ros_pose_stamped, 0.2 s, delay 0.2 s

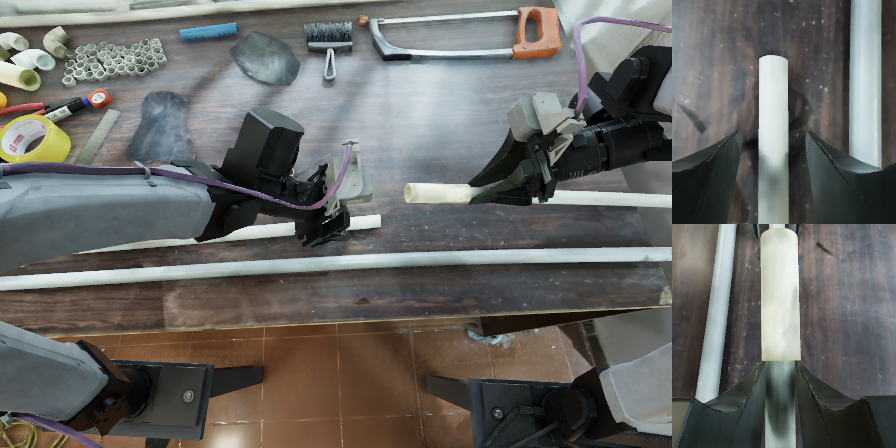R 294 -186 91, -10 90 -42, 99 11 -1, 21. L 268 4 21, 9 -80 -60, -99 -12 1, 47. Camera 59 -8 540, 37 5 -93, 5 -100 -3
right_pose: {position: {x: 0.2940, y: -0.1861, z: 0.0908}, orientation: {x: -0.564, y: -0.627, z: -0.357, w: 0.403}}
right_gripper: {position: 0.0209}
left_pose: {position: {x: 0.2680, y: 0.0042, z: 0.0214}, orientation: {x: 0.670, y: -0.591, z: 0.333, w: 0.301}}
left_gripper: {position: 0.0473}

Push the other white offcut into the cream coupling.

right_pose: {position: {x: 0.2941, y: -0.1859, z: 0.0911}, orientation: {x: -0.564, y: -0.626, z: -0.358, w: 0.403}}
right_gripper: {position: 0.0000}
left_pose: {position: {x: 0.2680, y: 0.0042, z: 0.0214}, orientation: {x: 0.671, y: -0.590, z: 0.333, w: 0.302}}
left_gripper: {position: 0.0000}
